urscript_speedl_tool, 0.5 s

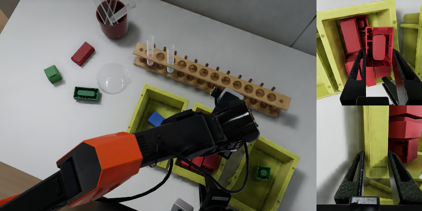R 111 894 66, -14 59 79, 25 -75 61, 27. L 133 814 168, 30 92 25, 83 -12 -54, 31. Camera 937, 0 96 28, 100 0 0

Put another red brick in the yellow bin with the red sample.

speedl(in_tool([0.000, 0.000, 0.000, 0.00, 0.00, 0.00]), a=5) # right
rq_move(218) # right
speedl(in_tool([0.006, 0.000, 0.004, 0.00, 0.00, 0.00]), a=5) # left
rq_move(204) # left
